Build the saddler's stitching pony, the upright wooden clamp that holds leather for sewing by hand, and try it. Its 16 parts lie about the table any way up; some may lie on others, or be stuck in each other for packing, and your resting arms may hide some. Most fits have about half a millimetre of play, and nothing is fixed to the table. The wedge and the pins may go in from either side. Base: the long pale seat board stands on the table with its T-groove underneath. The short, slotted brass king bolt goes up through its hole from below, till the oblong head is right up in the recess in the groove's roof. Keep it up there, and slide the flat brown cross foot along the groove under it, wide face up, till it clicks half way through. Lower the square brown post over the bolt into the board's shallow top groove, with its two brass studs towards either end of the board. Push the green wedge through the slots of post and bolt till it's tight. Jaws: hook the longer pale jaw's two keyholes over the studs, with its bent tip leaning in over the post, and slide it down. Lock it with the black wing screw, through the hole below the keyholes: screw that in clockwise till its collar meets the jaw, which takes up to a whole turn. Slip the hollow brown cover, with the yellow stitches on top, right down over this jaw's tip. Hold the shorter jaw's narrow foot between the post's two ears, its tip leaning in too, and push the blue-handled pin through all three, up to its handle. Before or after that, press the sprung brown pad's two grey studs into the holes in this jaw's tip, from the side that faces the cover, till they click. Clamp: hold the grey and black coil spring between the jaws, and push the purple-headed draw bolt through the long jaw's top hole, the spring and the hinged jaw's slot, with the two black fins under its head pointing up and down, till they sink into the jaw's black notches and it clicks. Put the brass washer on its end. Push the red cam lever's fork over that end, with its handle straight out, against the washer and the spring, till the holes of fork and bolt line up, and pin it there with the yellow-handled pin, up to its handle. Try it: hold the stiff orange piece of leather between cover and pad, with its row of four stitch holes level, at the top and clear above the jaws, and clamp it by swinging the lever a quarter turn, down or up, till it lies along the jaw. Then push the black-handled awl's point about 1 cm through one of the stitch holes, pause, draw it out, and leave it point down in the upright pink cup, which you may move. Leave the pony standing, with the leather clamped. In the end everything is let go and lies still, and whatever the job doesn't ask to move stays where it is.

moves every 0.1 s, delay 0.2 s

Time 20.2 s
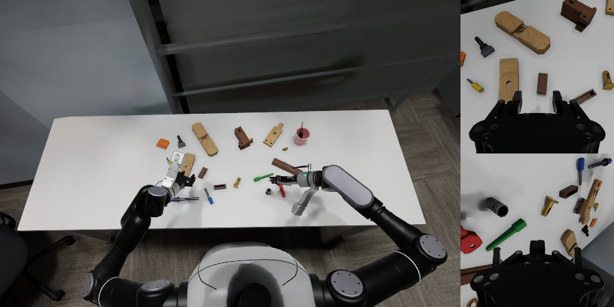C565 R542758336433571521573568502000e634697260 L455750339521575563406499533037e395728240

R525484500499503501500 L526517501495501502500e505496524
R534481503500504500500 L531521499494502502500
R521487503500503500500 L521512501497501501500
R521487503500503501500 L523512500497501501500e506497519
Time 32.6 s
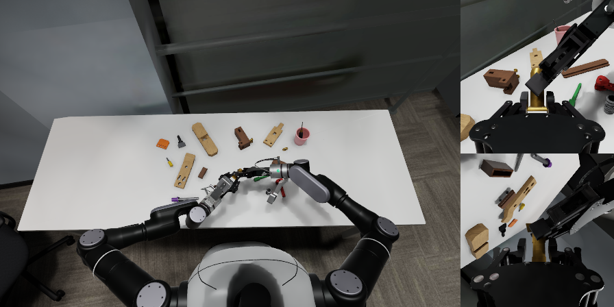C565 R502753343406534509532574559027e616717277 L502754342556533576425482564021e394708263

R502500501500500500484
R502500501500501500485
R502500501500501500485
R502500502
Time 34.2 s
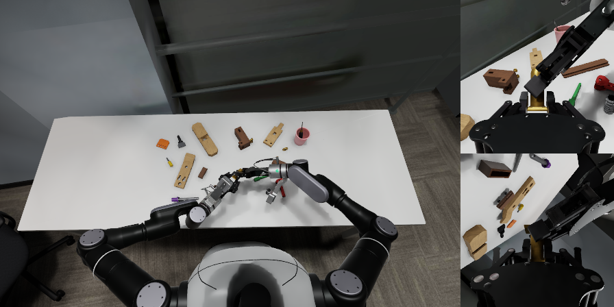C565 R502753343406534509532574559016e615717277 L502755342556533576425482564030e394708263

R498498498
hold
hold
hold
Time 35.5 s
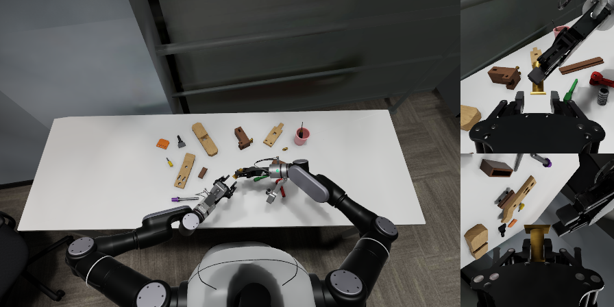C565 R502754342407537507533569564016e616716277 L494752336551535579420485558032e390706258

R502512482512491490490 L493508518493483498534
R502514479512490490490 L492511525493483498524
R502515478512490490490 L490514529493482498507
R502517477512490491490 L489515532494483498500e521520516
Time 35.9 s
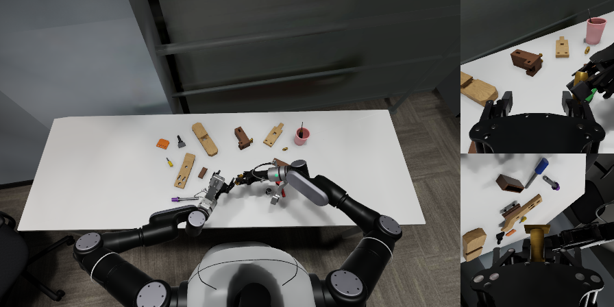C565 R503759335413549503532551580016e618713277 L489756344531542585407492537065e395710263

R502517477511490492490 L490515532494484497500e521520514
R502512482507493495490 L492512523495488498500
R502512483507493495490 L493512522496489499500
R503516480509491494490 L490514527495487499500
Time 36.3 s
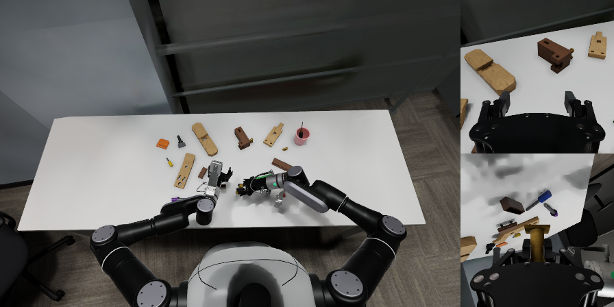C565 R504764327417556501526536589016e620711276 L485761355514549586402497518065e402716269

R502514481507492495490 L491513525496488498500
R502513481507492495490 L491512526496488498500
R502515480508491495490 L489516528494486498500
R502513482506492496490 L491511524496488499500
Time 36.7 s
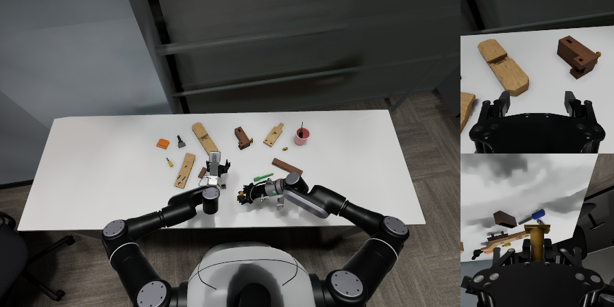C565 R505769321421561499519525595016e621710276 L481766364502553584400499503065e408718274

R502513483507491495490 L492511525496487499500
R503513482510489495490 L490514529494484498500e530511513
R502510485506492496490 L493509522496488498500e524509509
R502509486506492496490 L494510519496488498500
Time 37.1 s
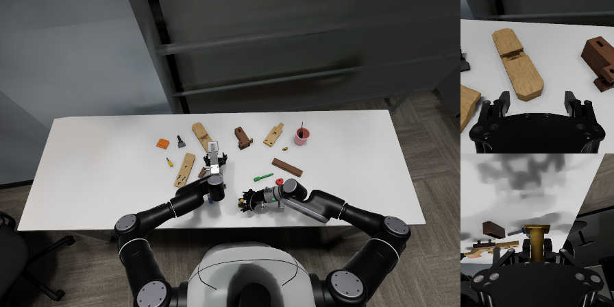C565 R505774313426567496506512599016e621709276 L476771376485560579402501481065e419721280

R502510487509489496490 L491512521494485499500
R501507488506491497490e499487509 L495507517496489499500
R502511493502496498490e498488510 L497504514497489499500
R502514497502497498490 L494507513495487499500
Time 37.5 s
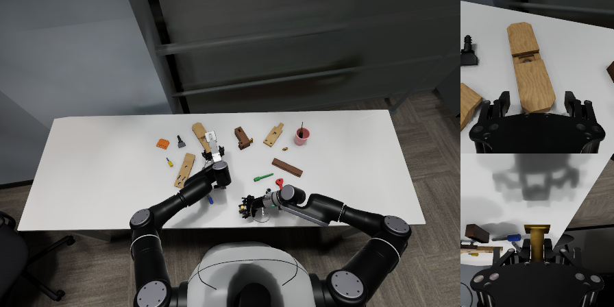C565 R506777309428570494495503600016e621708276 L473774382475565572406501467065e428723284

R502516496502498498490 L496505513496488498500
R501511498 L497505510498493499500
R501509499e498492507 L498506507499496499500
R501508500e497490509 L498507506499497500500
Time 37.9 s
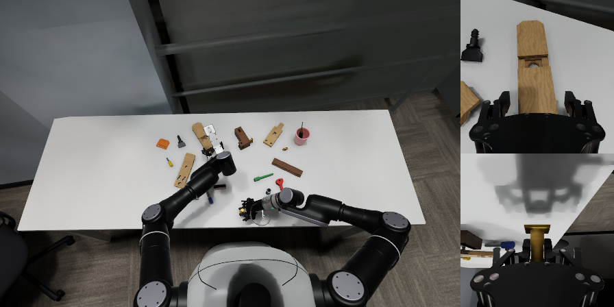C565 R506782308429571494492501600016e620705279 L470777387466569564412501453065e437722288

R503508501 L498506505499497500500
R502507501 L498505505499497500500
R501506501 L498505505499497499500
R501506500e497493507 L498504504e506493505
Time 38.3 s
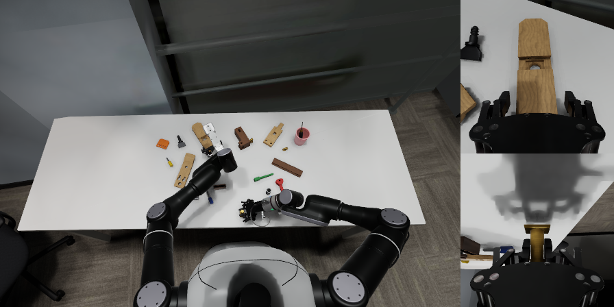C565 R506783308430571494492501600016e620704281 L469779389464570562414500450065e440721289

R501505500e497492507 L499502502e503494504
R502503501 L498500502
hold
hold
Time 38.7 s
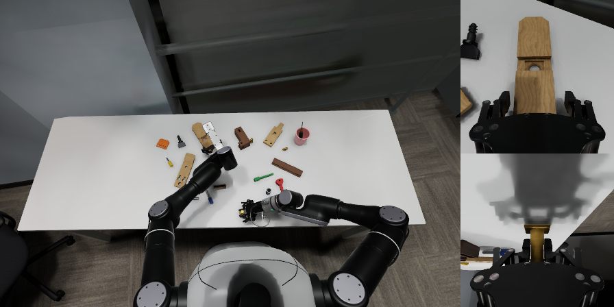C565 R506785308430571494492501600016e619702282 L469780390464571561414501448065e441720290

hold
R500502500
R500503500
R500504500
R501504499
R501504499e497493506
